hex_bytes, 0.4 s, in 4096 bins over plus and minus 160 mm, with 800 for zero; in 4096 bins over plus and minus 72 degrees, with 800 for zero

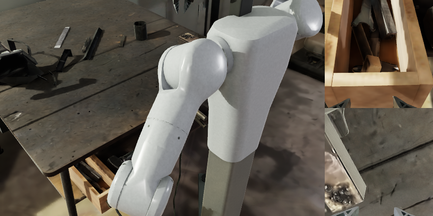R 72 519 1264, -5 98 17, -96 -1 -27, 23. L -162 978 759, -51 64 58, 75 0 66, 28. Camera 1107, 0 62 79, 100 0 0

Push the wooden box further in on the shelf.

800800800800800800B9B7A88028877FC80F7FD8A9
